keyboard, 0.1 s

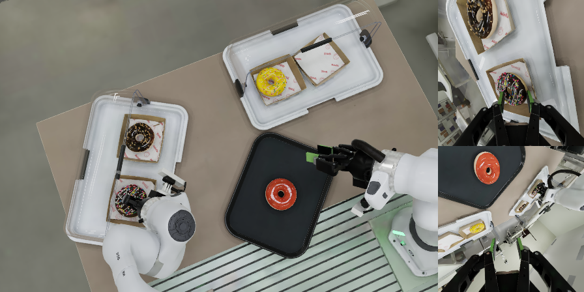R 243 1032 203, -70 63 32, -71 -55 -44, 51. L -239 1253 92, -46 86 21, 79 50 -36, 57. Camera 1299, 0 98 21, 100 0 0

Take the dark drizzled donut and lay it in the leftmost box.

R> x1 L> d3 r6 s2 x1
